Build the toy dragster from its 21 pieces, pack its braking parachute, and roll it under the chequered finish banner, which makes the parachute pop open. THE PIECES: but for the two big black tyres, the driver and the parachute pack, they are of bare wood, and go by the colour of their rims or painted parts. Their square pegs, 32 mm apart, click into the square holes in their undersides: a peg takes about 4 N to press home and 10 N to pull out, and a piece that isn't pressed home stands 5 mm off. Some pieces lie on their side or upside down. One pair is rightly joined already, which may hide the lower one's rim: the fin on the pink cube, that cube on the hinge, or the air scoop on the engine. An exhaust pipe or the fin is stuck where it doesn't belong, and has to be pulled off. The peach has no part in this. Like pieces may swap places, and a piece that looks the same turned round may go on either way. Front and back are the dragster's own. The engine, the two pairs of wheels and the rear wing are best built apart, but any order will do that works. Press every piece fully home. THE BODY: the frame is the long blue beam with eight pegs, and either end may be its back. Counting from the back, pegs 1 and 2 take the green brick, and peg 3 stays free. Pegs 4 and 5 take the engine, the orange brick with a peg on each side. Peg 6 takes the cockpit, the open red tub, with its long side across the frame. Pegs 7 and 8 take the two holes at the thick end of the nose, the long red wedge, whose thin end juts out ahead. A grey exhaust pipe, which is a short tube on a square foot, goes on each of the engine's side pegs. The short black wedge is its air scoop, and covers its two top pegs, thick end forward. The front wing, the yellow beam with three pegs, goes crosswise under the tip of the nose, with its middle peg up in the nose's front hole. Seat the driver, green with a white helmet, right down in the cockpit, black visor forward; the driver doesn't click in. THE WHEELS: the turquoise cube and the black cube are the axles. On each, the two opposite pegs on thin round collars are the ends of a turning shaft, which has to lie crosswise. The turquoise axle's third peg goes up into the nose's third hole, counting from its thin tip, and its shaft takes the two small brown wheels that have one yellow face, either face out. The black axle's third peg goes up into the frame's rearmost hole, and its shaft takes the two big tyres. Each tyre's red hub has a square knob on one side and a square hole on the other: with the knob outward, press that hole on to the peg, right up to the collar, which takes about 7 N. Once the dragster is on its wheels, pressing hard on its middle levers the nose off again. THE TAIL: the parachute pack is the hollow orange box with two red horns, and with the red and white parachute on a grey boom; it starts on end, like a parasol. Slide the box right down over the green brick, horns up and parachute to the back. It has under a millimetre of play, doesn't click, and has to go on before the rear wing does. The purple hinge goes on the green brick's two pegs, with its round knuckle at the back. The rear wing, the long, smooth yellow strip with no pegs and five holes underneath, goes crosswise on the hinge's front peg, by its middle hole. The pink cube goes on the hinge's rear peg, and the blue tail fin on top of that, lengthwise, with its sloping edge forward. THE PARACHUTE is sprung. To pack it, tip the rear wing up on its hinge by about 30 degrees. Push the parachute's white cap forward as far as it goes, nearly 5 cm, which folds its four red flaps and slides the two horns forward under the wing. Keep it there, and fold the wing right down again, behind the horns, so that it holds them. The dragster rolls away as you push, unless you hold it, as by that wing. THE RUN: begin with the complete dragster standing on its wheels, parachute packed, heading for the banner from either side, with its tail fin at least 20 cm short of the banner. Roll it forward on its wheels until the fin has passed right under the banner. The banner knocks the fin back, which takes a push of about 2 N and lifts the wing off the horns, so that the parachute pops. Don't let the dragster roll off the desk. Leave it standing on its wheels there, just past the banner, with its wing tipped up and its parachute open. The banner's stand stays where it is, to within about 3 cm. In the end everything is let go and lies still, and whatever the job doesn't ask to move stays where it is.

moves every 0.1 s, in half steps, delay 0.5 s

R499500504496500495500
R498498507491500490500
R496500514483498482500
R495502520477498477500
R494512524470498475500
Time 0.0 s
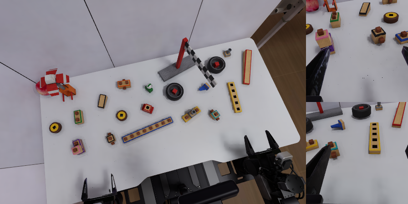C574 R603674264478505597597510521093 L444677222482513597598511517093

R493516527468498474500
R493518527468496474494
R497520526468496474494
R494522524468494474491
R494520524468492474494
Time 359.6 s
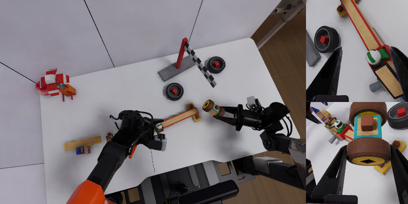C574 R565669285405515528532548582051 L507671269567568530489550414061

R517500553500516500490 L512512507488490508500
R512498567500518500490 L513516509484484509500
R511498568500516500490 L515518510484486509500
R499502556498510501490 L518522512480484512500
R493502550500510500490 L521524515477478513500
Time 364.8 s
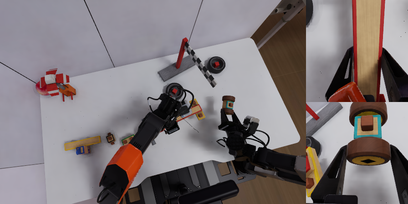C574 R576676287495533594592539491051 L522687280541589519542500409031

R454480463496474507490 L497494503
R446482457495470504490 L498496501
R456484462497474503490
R456496460499474496490
R450510456499472490490
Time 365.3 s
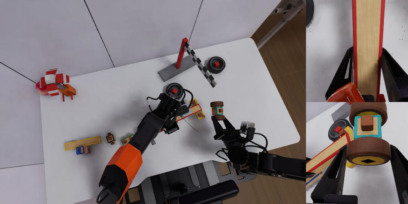C574 R563669279472533590588547510051 L521687280542589519542500409031

R456512462497476490490
R462536469500482479490
R463554473504484470490
R472550481503488474490
R482558488505492472490
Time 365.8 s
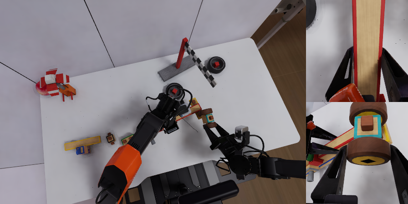C574 R552666270453535581583549527051 L521686280542589520542500409031

R490562493506494471490
R494558493505496472490
R499552498506498476490
R502544501506500478490
R504542501505500480490
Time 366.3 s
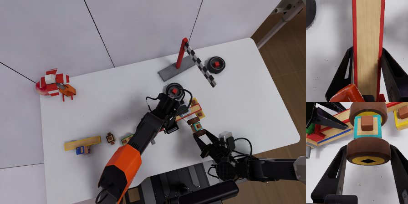C574 R543674264448541575585536539051 L521686280542589520542500409031

R504536501503498482490
R504528501502498485490
R504518501502500491490
R505516503502500491490
R505518503504500491490
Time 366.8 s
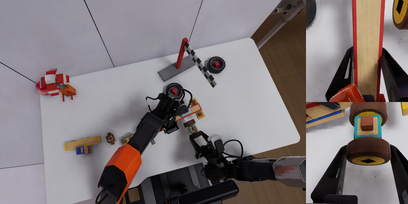C574 R542684263455547576589519541051 L521686280542589520542500409031

R505520503503500489490
R507522502503500489490
R507516502502500491490
R504510501500500494490
R502504501
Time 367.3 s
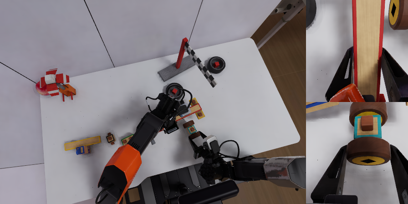C574 R542689263458549576590512542051 L521686280542589520542500409031

R502504501
R502502501
R504504501
hold
hold
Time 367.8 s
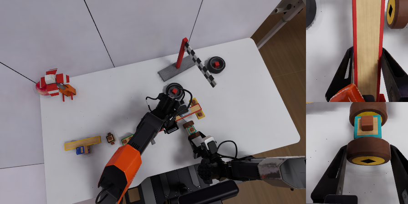C574 R543692263460550577590507543051 L521686280542589520542500409031

hold
R492504517
R484506533502498499490
R480508549
R483512557502504501490
R482514561504506501490
R483516557
R490514538
R492512529
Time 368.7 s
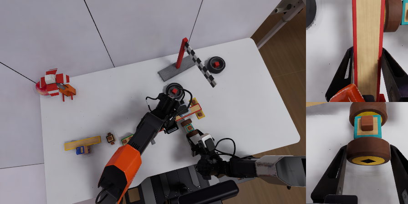C574 R540692267458550576589506545051 L521686280542589520542500409031

R489512526
R491510521
R497514511
R499514504
R501512502
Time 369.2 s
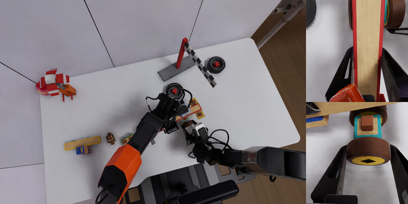C574 R536695278460548578590505544051 L521686280542589520542500409031

R501508502 L502506499499500502490
L504510499497498505490
L506512498
L506514498497500505490
L505516496496502507490
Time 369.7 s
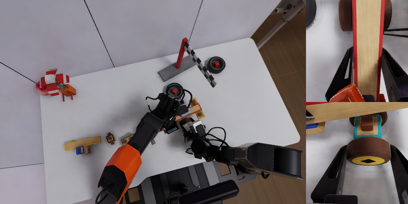C574 R535697280460548578590505543051 L521686280542589520542500409031

L506514498497502505490
L506508498
L503502497
L503502497
L503502497
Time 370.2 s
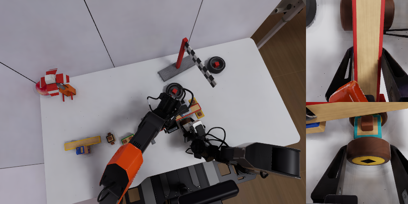C574 R535698280460548578590505543051 L521688281539590519543501410031

L503502497
L503502497
hold
hold
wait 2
L500504500499500502490
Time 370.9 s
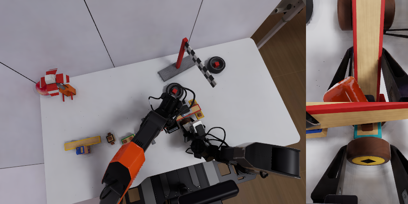C574 R535698281460548578590505543051 L521689280538591518542500409031

L500508500
L500510500497500505490
L500510500497500505490
L500508500
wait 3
L492502502499498502490
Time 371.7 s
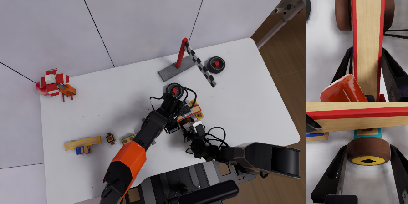C574 R535698281460548578590505543051 L522690280536592517542500409031

L487502506499496502490
L489500505
L493496506
L495496504
L495496504
L497496503
L497496503
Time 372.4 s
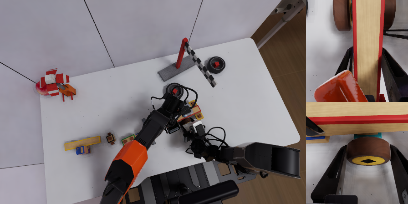C574 R535698281460548578590505543051 L522691280535592516542500409031

L497496503
L497498503
hold
hold
hold
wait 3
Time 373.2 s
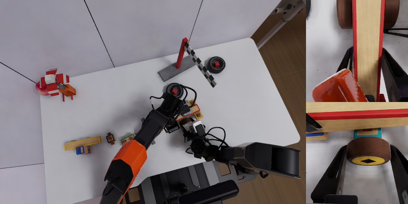C574 R535698281460548578590505543051 L521691281535592517543500410031

L505498495501502498490
L510496493501504498490
L510496493
L507500496
L507500496
L505500496
L505500496
L505500496
L505500496
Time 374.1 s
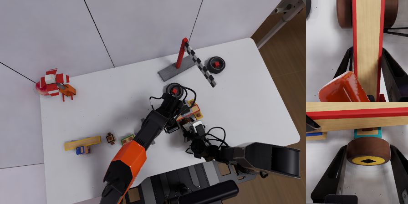C574 R535698281460548578590505543051 L521691280535592517543501410031

hold
hold
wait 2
L495504505498498501490
L492506508499496502490
L496508507
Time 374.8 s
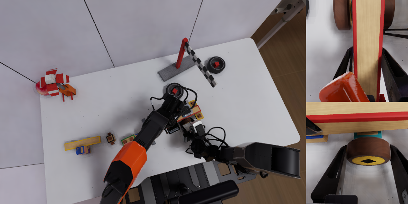C574 R535698281460548578590505543051 L522691280536592517542500409031

L499510502497498505490
L495510505
L490508509499496502490
L495504504501500502490
L499504496
L501504496499502502490
L501502496
L498504501
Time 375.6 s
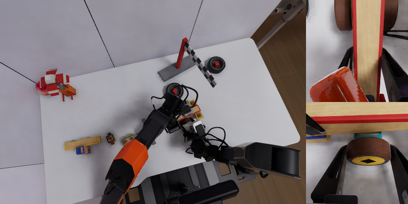C574 R535698281460548578590505543051 L522692281534593516543500410031

L493506504
L493506504
L494506502
L494504502
L496504501
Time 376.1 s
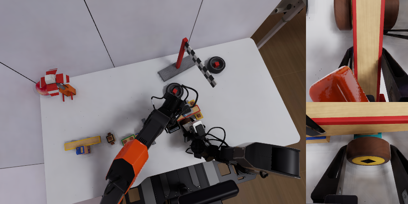C574 R535698281460548578590505543051 L522692280533593516543500410031

L496504501
L496504501
L496504501
L496502501
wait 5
R502504499499498498514
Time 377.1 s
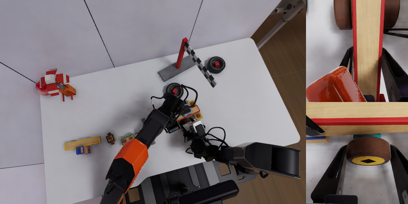C574 R535698281460548578590505543051 L521693280533593515542500409031

R502506499499498498508
R504506499499500498505
hold
hold
hold
R502486493
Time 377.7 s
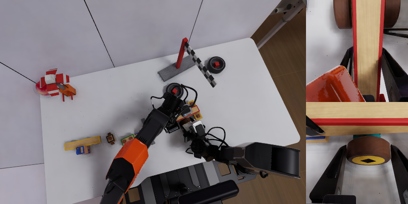C574 R535698280460548578590505544056 L521693280533593515542500409031

R505474488501500502500
R505456482
R505448480502500506500
R503454482502500508500
R500458484502500508500
R502466485
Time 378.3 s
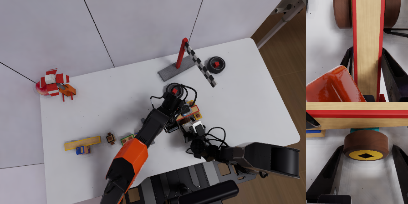C574 R536699280461550577590503544059 L521693281533593515542500409031

R499470488
R498478492 L500506500
R499486496 L500510500
R499492498 L499514498
R498494499 L499518498497500503490
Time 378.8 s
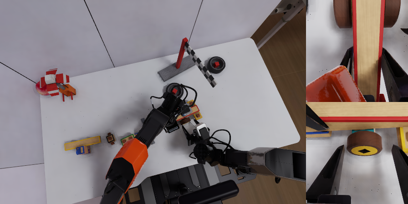C574 R538692276461549578590503543059 L521693281533593515542500409031

R498494499 L503522495
R499494498 L504524493
R499494498 L502522493
L502520493
L502518493494502502490
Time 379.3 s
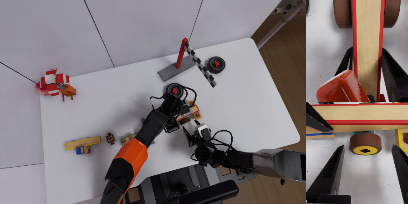C574 R538689275461548578590504543059 L521693281533593516542501409031

L502518493494502502490
L503518495
L503520495
L503516495
L501512496
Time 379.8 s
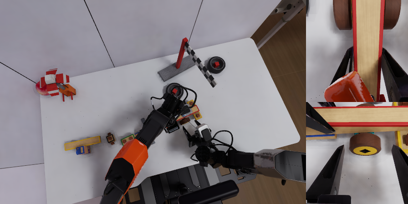C574 R538689275460548578590505543059 L521693281533593517542502409031

L501510496
L501510496
L501510496
L499510496
L501510496
L501510496
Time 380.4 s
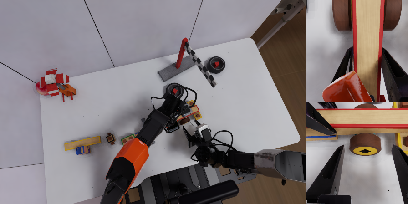C574 R538688275460548578590505543059 L521694281533593516542501409031

L499510496
L499510496
L501510496
L501510496
L502500499500500500490
L503490503501498498490
L502486501
L502484501502500499490
L500484500
L500486500
L499486498
L499486498
L499486498
L499486498
L499488498
L500490500
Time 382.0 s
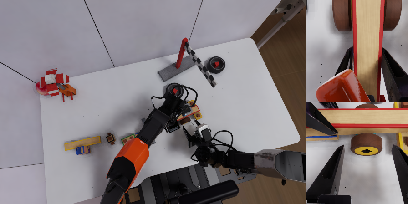C574 R538688275460548578590505543059 L522694281533593516542500409031

L501492502
L501492504
L499492504
L499492504
L499494504
L499498504
hold
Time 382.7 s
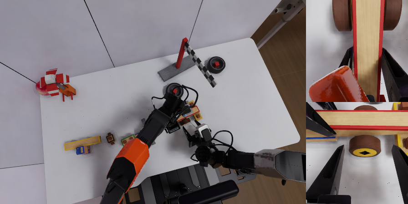C574 R538688275460548578590505543059 L521694280532593515542500409031

hold
L500506500
L500512500498500501490
L500512500498500501523
L500510500499500502523
L500506500498500501519
L499510498
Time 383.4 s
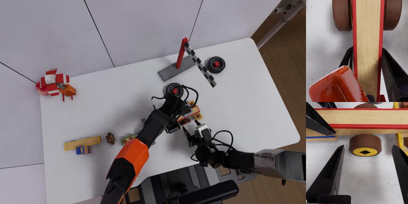C574 R538688275460548578590505543059 L522693280533593516542500409031

L497512497
L497512497
L497512497
L498508499
L498506499
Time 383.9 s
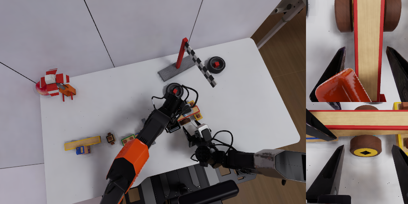C574 R538688275460548578590505543059 L522693281533593516542501409052

L494486500
L488466501502500499500
L485440500
L486422496
L493442498
R499494496497500497500 L482456486501500498510
R500488494495502495500 L463458471500500500510
